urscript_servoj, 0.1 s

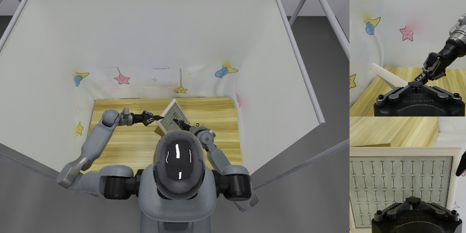R joints -70 69 2 120 -78 13 -45, 456 15 140, 66 57 -49, 27 43 86, 1. L joints 60 -37 -12 -100 -37 9 58, 436 84 212, 20 -93 -30, -98 -20 -2, 0. Camera -153 9 1331, 47 0 -88, 0 -100 0
servoj([-1.2179, 1.2076, 0.0302, 2.0951, -1.3663, 0.2220, -0.7849]) # right
rq_move(254) # right
servoj([1.0388, -0.6511, -0.2097, -1.7437, -0.6387, 0.1632, 1.0146]) # left
rq_move(255) # left

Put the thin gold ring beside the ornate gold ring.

servoj([-1.2267, 1.1962, 0.0392, 2.1110, -1.3569, 0.2231, -0.7891]) # right
rq_move(255) # right
servoj([1.0420, -0.6488, -0.2027, -1.7379, -0.6325, 0.1670, 1.0166]) # left
